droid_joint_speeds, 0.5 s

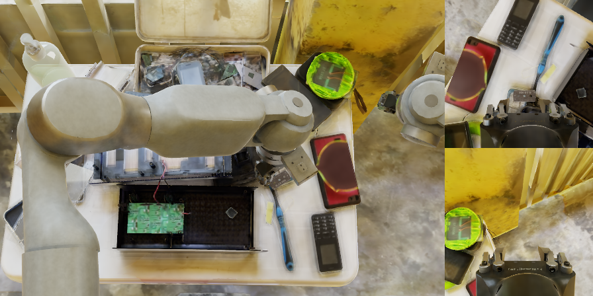R joints 12 27 -64 107 146 -13 71, 491 -333 127, 31 -16 -94, -46 -89 0, 59. L joints 155 84 -88 -86 -20 14 54, 391 -92 53, -5 -10 -99, -49 87 -6, 55. Camera 89 40 1244, 29 -1 -96, -4 -100 0

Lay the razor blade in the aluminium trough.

[0.00, 0.00, 0.00, 0.00, 0.00, 0.00, 0.00, 0.41, 0.07, -0.01, -0.03, 0.03, 0.07, 0.01, 0.02, 0.45]
